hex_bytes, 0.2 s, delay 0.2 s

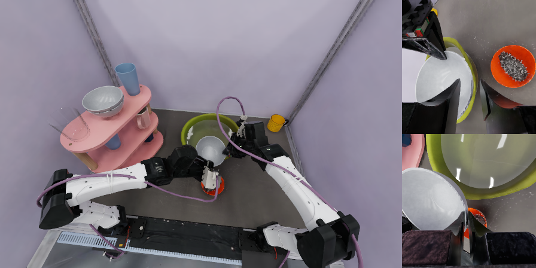R 123 617 387, -44 67 60, 88 46 13, 5. L 51 613 309, 83 50 26, -16 64 -75, 29. Camera 827, 2 79 62, 100 -2 0

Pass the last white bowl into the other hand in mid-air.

800800800800800800FFF7D57FD832800800800A87
